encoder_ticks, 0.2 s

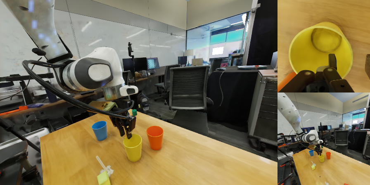R joints -5 29 0 -129 -19 160 1, 536 -39 98, 3 -11 -99, -22 97 -11, 40. Camera 361 -370 381, 61 74 -28, 75 -65 -10
1997,2379,2052,581,1830,3869,2055,40

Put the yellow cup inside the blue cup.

2017,2408,2034,593,1819,3889,2073,32
